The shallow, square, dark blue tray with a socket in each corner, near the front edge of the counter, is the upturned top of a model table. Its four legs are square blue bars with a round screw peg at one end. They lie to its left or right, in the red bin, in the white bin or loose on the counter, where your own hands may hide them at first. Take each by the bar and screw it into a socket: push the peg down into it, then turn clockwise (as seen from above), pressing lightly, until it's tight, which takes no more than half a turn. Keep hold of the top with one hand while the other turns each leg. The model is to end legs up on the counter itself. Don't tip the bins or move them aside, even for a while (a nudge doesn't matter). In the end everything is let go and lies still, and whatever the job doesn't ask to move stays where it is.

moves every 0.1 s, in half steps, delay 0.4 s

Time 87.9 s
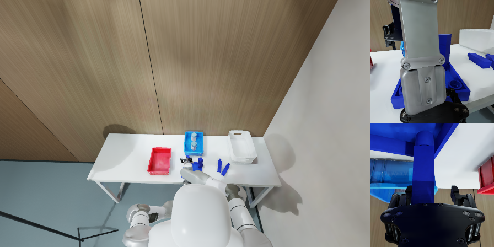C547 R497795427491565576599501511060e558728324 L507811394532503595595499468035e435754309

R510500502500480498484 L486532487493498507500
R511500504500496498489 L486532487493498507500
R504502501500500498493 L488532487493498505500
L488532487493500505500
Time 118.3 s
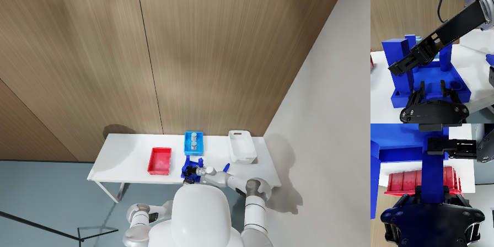C547 R492798399427556539546499589031e585717324 L507811394532503595595499468035e435754309

R505514495496546499490 L489532485493498505500
R505512495496546499490 L489532485493498507500
R505514495496546499490 L489532485493498507500
R506514493496526499524 L489532485493500505500
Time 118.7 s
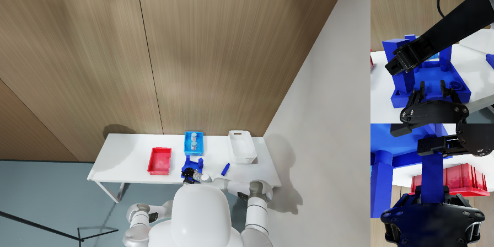C547 R492798399442555560572499570031e587720322 L507811394532503595595499468035e434754309

R506514493496508499524e497518493 L489532485493500505500
R505512495498500500521e504512493 L489532485493498505500
R500500502500502502505 L488532487493498507500
L489532485493498507500
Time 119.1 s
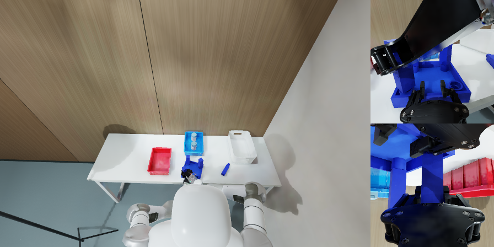C547 R493798400463556574589500545031e583725322 L507811394531503595595499469035e435754309

L489532485493498505500
R498496502 L489532485493500505500
R496490501495480497512 L489532485493500505500
R496484501489460494512 L488532487493498507500
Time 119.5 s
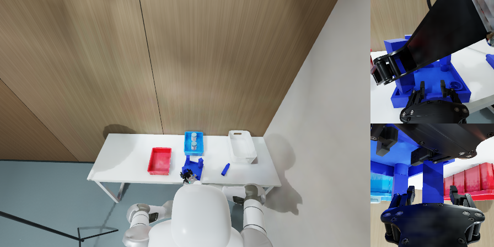C547 R493801399465557574590499543053e583727321 L507811394532503595595499469035e435754309

R508476512490442490509 L488532487493498507500
R508474512490430488500 L489532485493498505500
R513476515495428487500 L489532485493500505500
R511478517497428487500 L489532485493500505500
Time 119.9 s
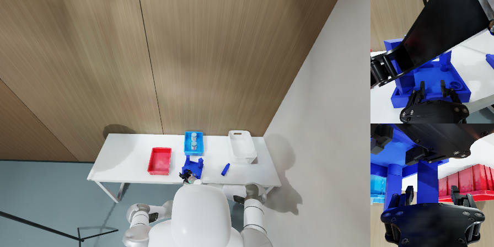C547 R491800398458560568585501553060e584724322 L507811394532503595595499468035e435754309

R506488511498430489500 L488532487493498507500
R505490513502436492500 L488532487493498507500
R507498507501448494493 L489532485493498505500
R503500507500458498493 L489532485493498505500
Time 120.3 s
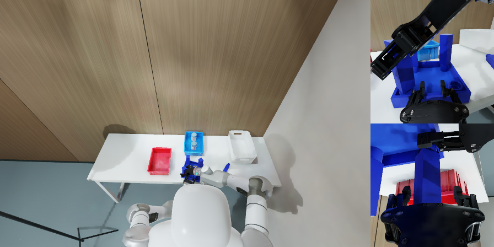C547 R491796397435568534547501588065e584713326 L507811394532503595595499468035e435754309

R503504505500478498484 L488532487493498507500
R501506504500498498488 L489532485493500507500
R504504501500502498493 L489532485493500507500
L488532487493500505500
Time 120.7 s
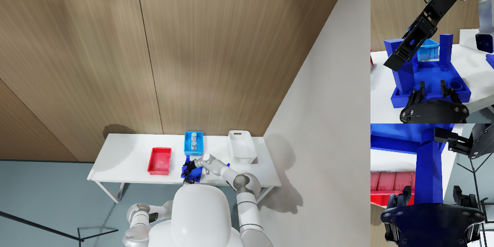C547 R492793398429570503504500600062e569712329 L507811394532503595595499468035e435754309

L488532487493498505500
R504500503 L488532487493498505500
R504500503 L489532485493498507500
R502500500500500500460 L489532485493498507500
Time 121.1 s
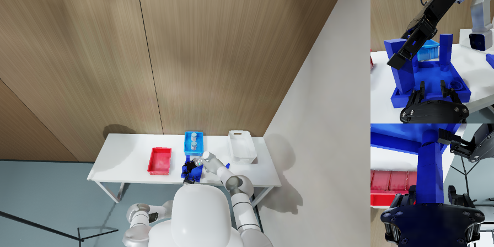C547 R491794398429571499499500600048e562716329 L507811394532503595595499468035e434754309

R498500498500498500460 L489532485493498505500
R498500498500500500461 L489532485493498505500
R498500500500500500461 L489532485493500505500
R498500500500500502461 L489532485493500505500
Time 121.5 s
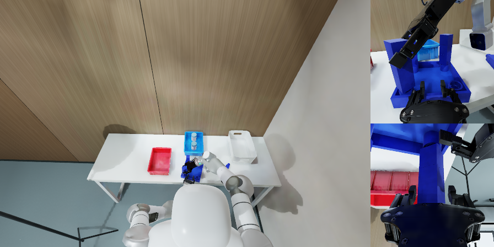C547 R492794399429571500500500600044e562715329 L507811394532503595595499468035e435754309

R500506498500510502490 L488532487493498507500
R503510496500520500490 L488532487493498507500
R505512495500532500490 L489532485493498505500
R505514495498540498490 L489532485493498505500
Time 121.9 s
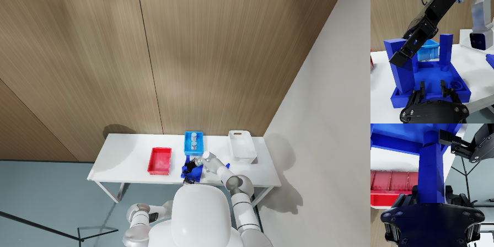C547 R492794398430571500499500600040e563715329 L507811394532503595595499468035e435754309

R505512495498544498490 L489532485493498505500
R505510495500544498490e556506485 L489532485493500507500
R505510495500542498490 L489532485493500507500
R505508495498544500490 L489532485493500505500
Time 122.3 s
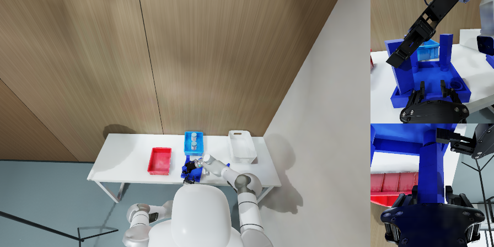C547 R492794399429570512517500599040e573712329 L507811394532503595595499468035e435754309

R505506495498544498490 L488532487493498505500
R505506495498542498490 L488532487493498505500
R505506497498542500490 L489532485493498505500
R507506497498544500490 L489532485493498507500
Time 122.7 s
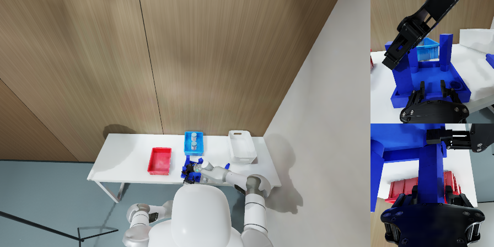C547 R492795399437570534548500588040e583712326 L507811394532503595595499468035e435754309

R505506495498544500490 L489532485493498507500
R505506497498544500490 L488532487493498505500
R505506497500544500490 L488532487493498505500
R505506497500544500490 L486532487493498505500
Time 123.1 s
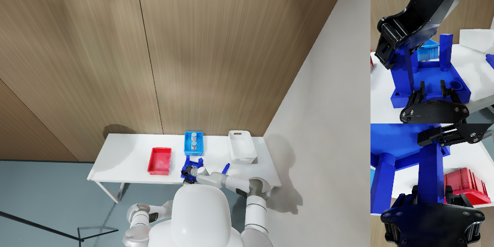C547 R492795399451570552573500569040e585717324 L507811394532503595595499468035e435754309

R503506496498524500515 L486532487493498507500
R503506496498506500515 L486532487493498507500
R503506496498500500513 L486532487493498507500
L486532487493500505500
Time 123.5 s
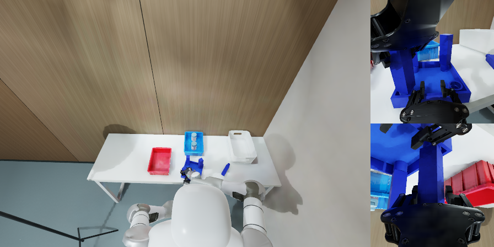C547 R493795399470570565591500542040e581723324 L508811394532503595595499468035e435754309

L486532487493500505500
L486532487493498507500
L486532487493498507500
R500498502500480500513 L486532487493498505500
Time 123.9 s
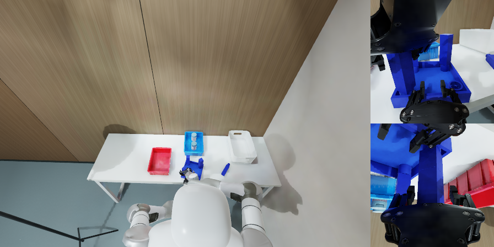C547 R493796399474570566593500536053e579725323 L508811394532503595595499468035e435754309

R497496504500458500513 L486532487493498505500
R508490510502440498509 L486532487493498505500
R508488510502430498500 L486532487493498507500
R514490513503432496500 L486532487493498507500
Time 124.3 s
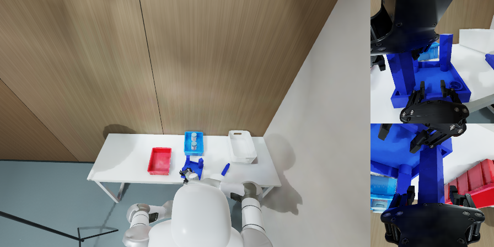C547 R492796399472571565592501539055e580724323 L508811394532503595595499468035e435754309

R510492512503434496500 L486532487493498505500
R506494509502446498492 L486532487493498505500
R504496511502458498492 L486532487493498505500
R502498509502478498485 L486532487493498505500
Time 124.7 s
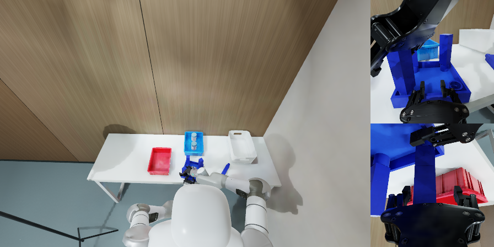C547 R491795398445570545565502576065e585716324 L508811394532503595595499468035e435754309

R500498508502496498489 L486532487493498507500
R498498502502500500493 L486532487493498507500
L486532487493498505500
L486532487493498505500
